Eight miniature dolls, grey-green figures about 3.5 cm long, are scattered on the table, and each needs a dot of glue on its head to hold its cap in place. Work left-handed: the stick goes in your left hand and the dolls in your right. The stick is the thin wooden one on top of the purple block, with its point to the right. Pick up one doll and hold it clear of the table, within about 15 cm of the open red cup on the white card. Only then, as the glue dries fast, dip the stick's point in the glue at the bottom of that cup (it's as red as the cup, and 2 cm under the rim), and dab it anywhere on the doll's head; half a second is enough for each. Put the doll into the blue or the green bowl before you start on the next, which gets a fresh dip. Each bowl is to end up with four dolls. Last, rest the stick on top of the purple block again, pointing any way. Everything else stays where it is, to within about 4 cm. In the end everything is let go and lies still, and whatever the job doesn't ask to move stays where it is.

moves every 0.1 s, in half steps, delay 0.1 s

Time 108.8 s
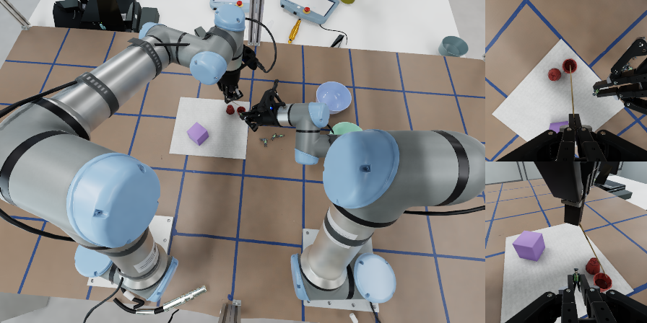C570 R502694365426558534542501591013 L489678370494600495565500424002

L500530500
L500534500
L500536500
L500536500
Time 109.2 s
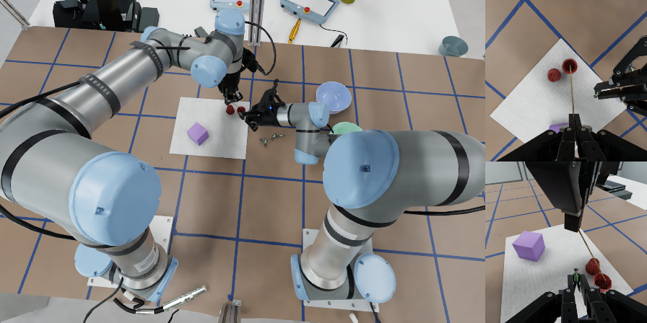C570 R502694365426558534542501591013 L489681370494600495565500424002

L500538500
L500536500
L500536500
L500528500
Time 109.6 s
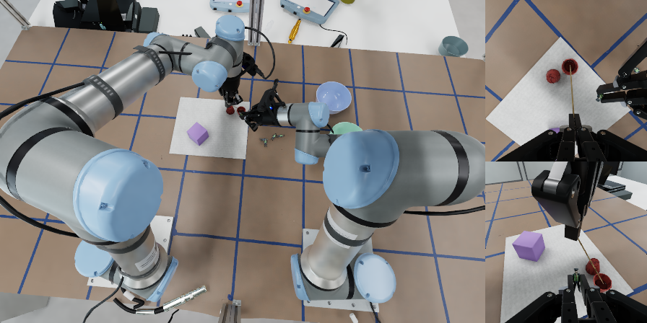C570 R502694365426558534542501591013 L489685370494600495565500424002

L499520501
L499514501
L499508501
L500506500
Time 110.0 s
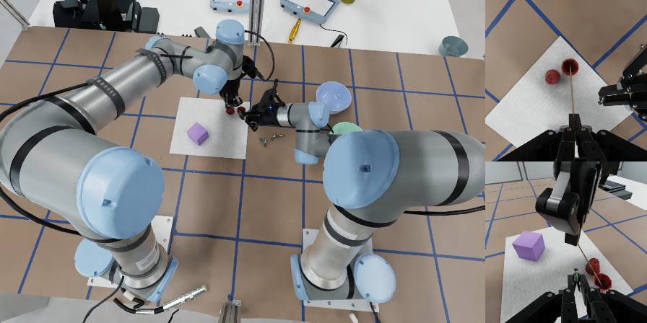C570 R502694365426558534542500591013 L489687370494600495565500424002

hold
L500476500
L500450500
L495408479
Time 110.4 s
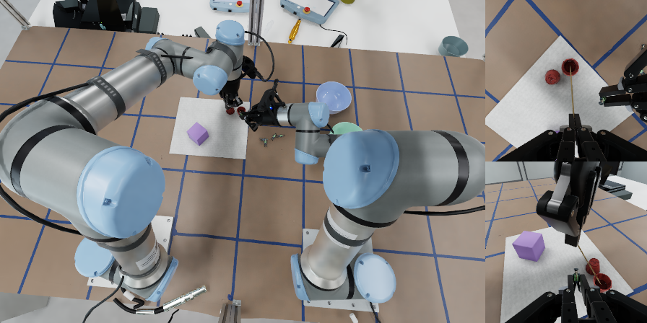C570 R502694365426558534542500591013 L489687370494600494565500424002

L491370462
L482356430
L475352405
L479386419
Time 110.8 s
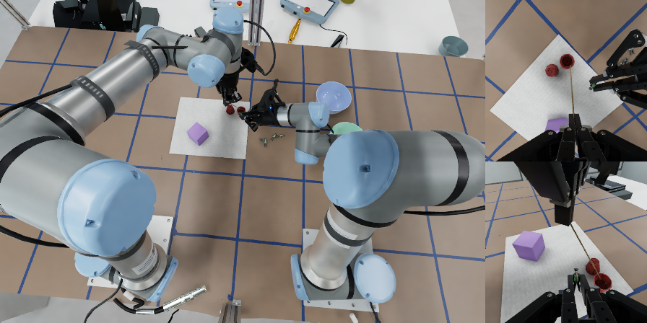C570 R502694365426558534542501591013 L487672365494600494565500424002

L479406422
L481422429
L487444448
L492462464
